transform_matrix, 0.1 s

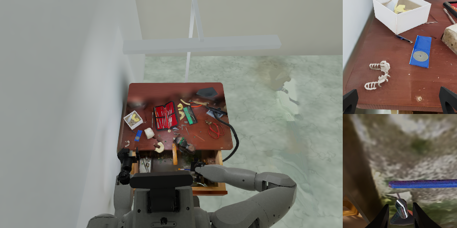R 354 -215 -149, 31 -4 -95, 13 99 0, 26. L 446 238 28, 93 -2 -38, -1 -100 2, 89. Camera 67 -29 1210, 47 -1 -88, -5 -100 -1
right matrix: -0.943 0.133 0.306 0.354 0.125 0.991 -0.045 -0.215 -0.309 -0.004 -0.951 -0.149; gripper: 0.026
left matrix: 0.379 -0.014 0.925 0.446 0.011 -1.000 -0.020 0.238 0.925 0.018 -0.379 0.028; gripper: 0.089

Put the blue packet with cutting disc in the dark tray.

right matrix: -0.943 0.131 0.305 0.354 0.123 0.991 -0.044 -0.216 -0.308 -0.004 -0.951 -0.149; gripper: 0.027
left matrix: 0.378 -0.015 0.926 0.447 0.011 -1.000 -0.021 0.237 0.926 0.018 -0.378 0.030
